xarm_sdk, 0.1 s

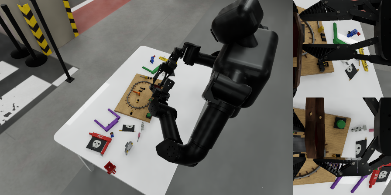R 401 -6 205, 22 60 -77, 89 20 41, 38. L 375 -1 191, 40 -78 -49, -89 -20 -41, 96. Camera 49 745 1082, 31 -55 -78, -87 -50 0
right.set_servo_cartesian([400.7, -6.0, 204.7, 151.9, -29.2, 117.5])
right.set_gripper_position(325)
left.set_servo_cartesian([374.7, -0.5, 190.9, -139.9, -50.3, -110.5])
left.set_gripper_position(818)

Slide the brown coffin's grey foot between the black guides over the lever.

right.set_servo_cartesian([400.3, -5.0, 203.6, 151.4, -29.2, 117.8])
right.set_gripper_position(0)
left.set_servo_cartesian([374.8, -0.2, 190.7, -139.9, -50.3, -110.3])
left.set_gripper_position(469)
